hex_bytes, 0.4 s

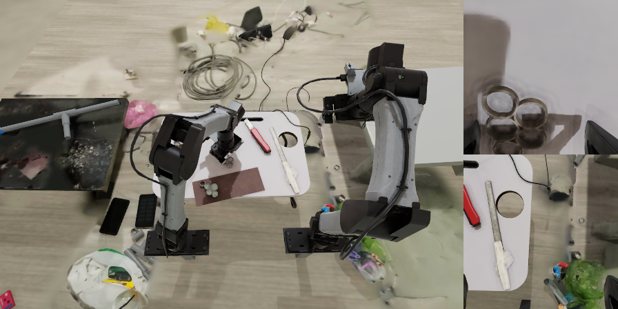R 296 538 441, -1 88 47, 100 -1 4, 98. L -36 827 480, 1 100 1, 67 -2 74, 73. Camera 848, -2 86 50, 100 2 0

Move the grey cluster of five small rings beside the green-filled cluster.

8008008008008008000007FE8038008098017FE427
